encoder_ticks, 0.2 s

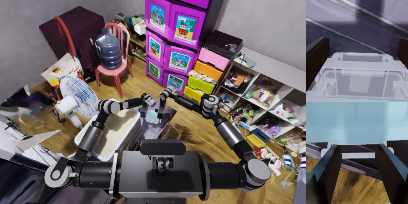R joints -11 108 -7 -32 87 79 -26, 551 -46 86, 0 0 -100, 97 -23 0, 29. L joints -10 110 61 -49 -148 55 -123, 582 97 47, 0 0 -100, 98 -20 0, 59. Camera -146 41 1333, 56 -1 -83, 0 -100 1
1918,3275,1973,1687,3036,2950,1749,29,1938,3300,2739,1485,361,2677,653,59

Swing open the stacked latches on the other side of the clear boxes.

1918,3275,1973,1687,3036,2950,1749,0,1940,3298,2734,1485,368,2678,650,52
